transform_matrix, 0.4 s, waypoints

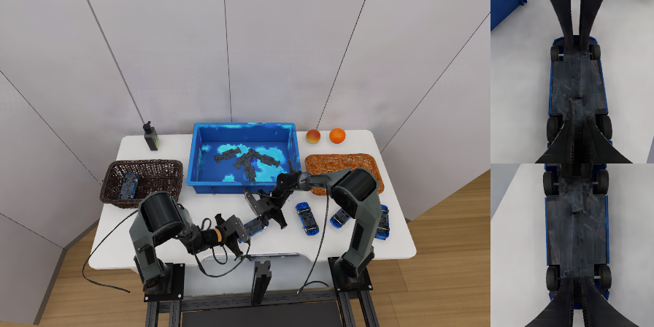R 190 -53 51, -18 32 -93, 88 48 -1, 6. L 145 32 52, 34 -65 -68, -88 -47 0, 6. Camera -192 35 1018, 55 -2 -84, -4 -100 0
right matrix: -0.445 0.877 -0.184 0.190 0.818 0.481 0.316 -0.053 0.365 -0.010 -0.931 0.051; gripper: 0.006
left matrix: 0.317 -0.884 0.345 0.145 -0.597 -0.468 -0.651 0.032 0.737 0.000 -0.676 0.052; gripper: 0.006

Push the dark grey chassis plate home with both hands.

right matrix: -0.442 0.878 -0.184 0.190 0.818 0.479 0.318 -0.053 0.367 -0.010 -0.930 0.050; gripper: 0.005
left matrix: 0.329 -0.884 0.333 0.143 -0.615 -0.468 -0.634 0.036 0.717 0.004 -0.698 0.048
